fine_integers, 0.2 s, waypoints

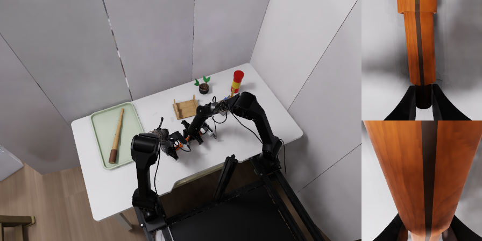R 274 -1 17, -10 44 -89, -97 -23 -1, 27. L 243 109 23, 2 -16 -99, -97 -25 2, 13. Camera -333 279 1292, 49 -20 -85, -38 -92 -1
27354,-55,1669,-21973,17292,5196,2716,24304,10871,2307,23863,-18529,1760,1311

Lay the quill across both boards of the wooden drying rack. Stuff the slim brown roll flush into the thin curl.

27354,-55,1669,-21973,17292,5196,1654,24590,10658,2401,23855,-18535,1985,0
